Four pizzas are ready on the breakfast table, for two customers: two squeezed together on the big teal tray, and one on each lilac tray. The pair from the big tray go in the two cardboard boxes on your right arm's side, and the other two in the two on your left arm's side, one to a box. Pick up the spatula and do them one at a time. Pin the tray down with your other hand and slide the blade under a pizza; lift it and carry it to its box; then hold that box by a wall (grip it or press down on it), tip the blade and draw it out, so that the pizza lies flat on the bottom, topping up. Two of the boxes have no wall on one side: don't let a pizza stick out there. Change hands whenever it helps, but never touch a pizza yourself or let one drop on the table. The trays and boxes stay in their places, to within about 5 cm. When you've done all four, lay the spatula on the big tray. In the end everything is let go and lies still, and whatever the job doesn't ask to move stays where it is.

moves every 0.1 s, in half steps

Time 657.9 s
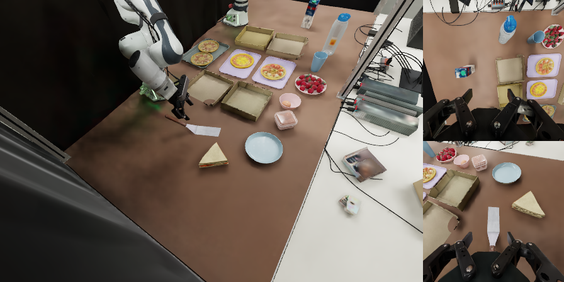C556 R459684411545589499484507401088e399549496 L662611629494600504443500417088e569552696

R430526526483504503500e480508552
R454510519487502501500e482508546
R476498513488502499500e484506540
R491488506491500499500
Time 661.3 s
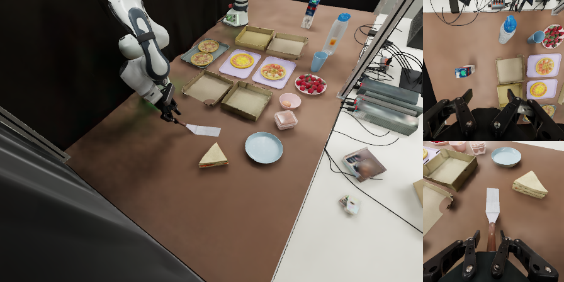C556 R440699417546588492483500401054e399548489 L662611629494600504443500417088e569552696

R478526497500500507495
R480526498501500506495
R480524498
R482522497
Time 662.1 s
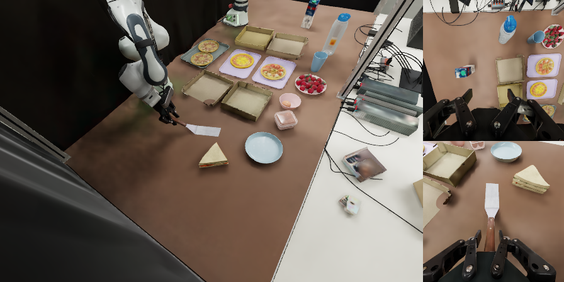C556 R436703416545589492483500401048e402549484 L662611629494600504443500417088e569552696

R494510498
R496508499
R496508499
R496508499
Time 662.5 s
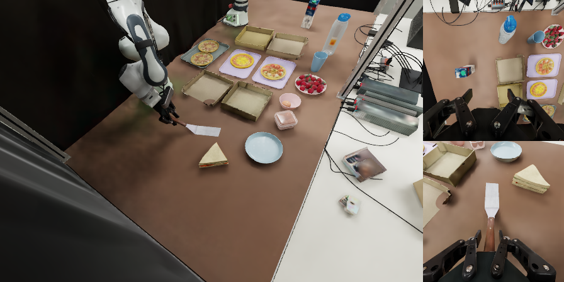C556 R436703416545589493483500401048e402549483 L662611629494600504443500417088e569552696

R494506498
R494506498
R496504499
hold
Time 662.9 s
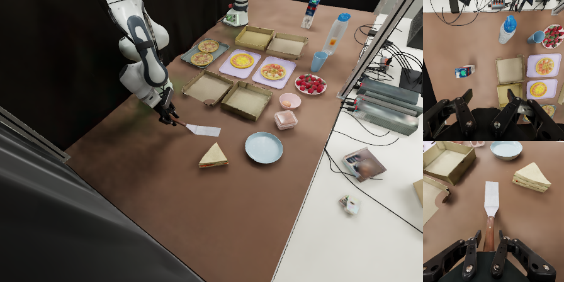C556 R436704416544590493483500401048e402549482 L662611629494600504443500417088e569552696

hold
hold
hold
R500498500498500499460
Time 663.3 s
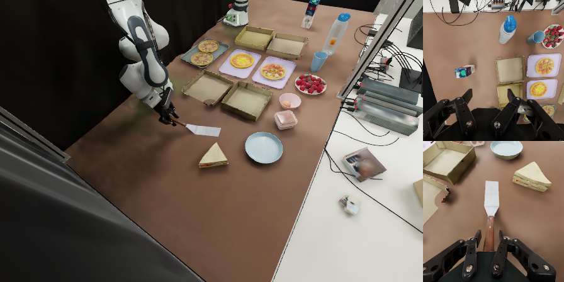C556 R436704416544590493483500401047e402549482 L662611629494600504443500417088e569552696

R500498500498500499460
R500498500500500500460
R500498500500500500472
R500498500500500500477
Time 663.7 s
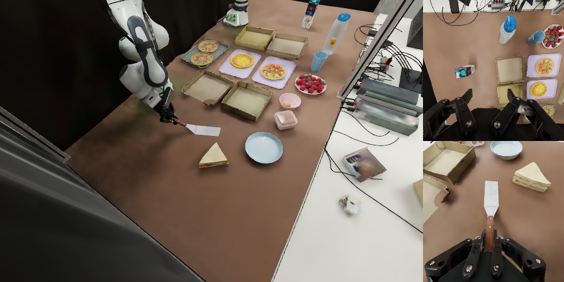C556 R436704416544590492483500401023e402549482 L662611629494600504443500417088e569552696

R502498501500500500477
R502498501500500500477
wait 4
R502494501
R504490501
R513476499
R521462498
R538442495
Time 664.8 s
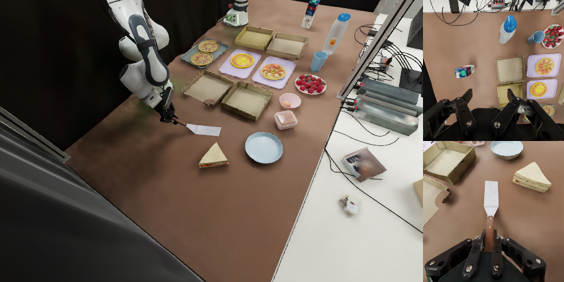C556 R437703416543590494484501401023e402549483 L662611629494600504443500417088e569552696

R552426493
R562414493
R564410496495502497490
R556418501
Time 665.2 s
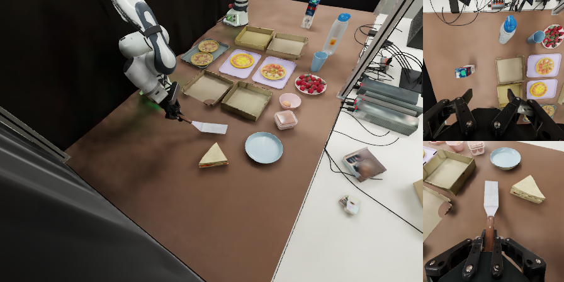C556 R445694413542590493484500401023e399549491 L662611629494600504443500417088e569552696

R545428505
R527448507
R513464509
R503478510
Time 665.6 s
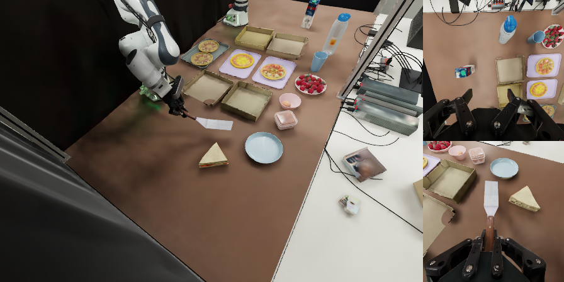C556 R452686412543590491483499401023e397549499 L662611629494600504443500417088e569552696

R497486510e503504534
R495490511e504504530
R493490510
R496490509
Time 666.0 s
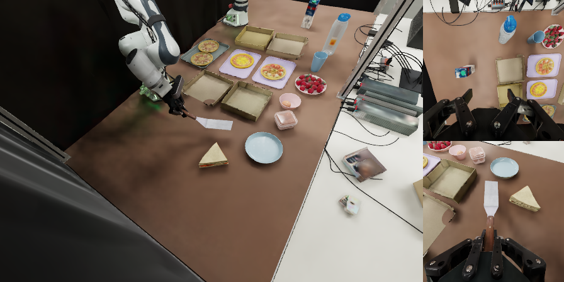C556 R452686413543590492484499401023e398549500 L662611629494600504443500417088e569552696

R497488508
R497488508
R498492506
R498496506
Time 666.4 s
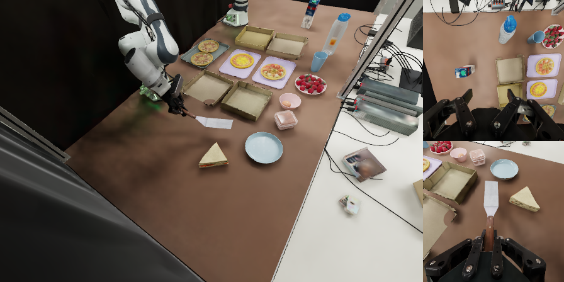C556 R452684413544589492483499401023e397550503 L662611629494600504443500417088e569552696

R498498503
R499502502
hold
hold
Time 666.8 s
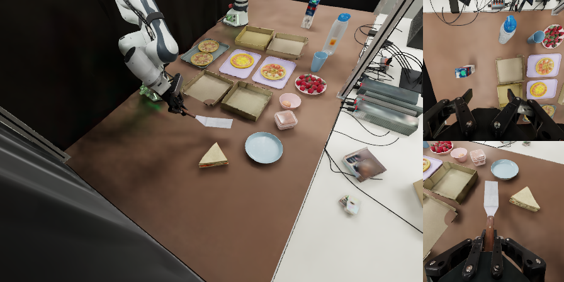C556 R452684414544590492483499401023e397550504 L662611629494600504443500417088e569552696

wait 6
R507500497 L498506496500502500500
R515500496502496501490 L494512491500504500500
R535494493502492504490 L487528481500510497491
R557490489501488506490 L480542469499516494491
R579486485503486507490 L471560457497522493482
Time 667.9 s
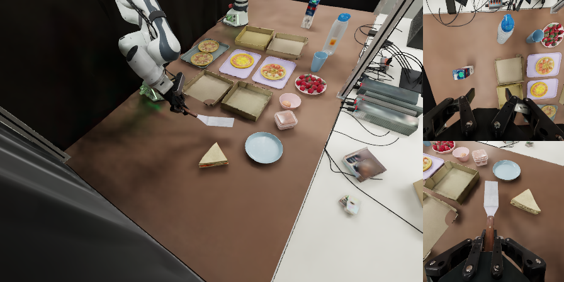C556 R455682414543590493487498401023e398550504 L660615626495600503441499419078e569552696

R596486482504484508490 L463568456499526492491
R604488485503482510490 L457572457500528490482
R608490486505480511490 L455570460498528489491
R609492492505480511490 L454566465499530487482
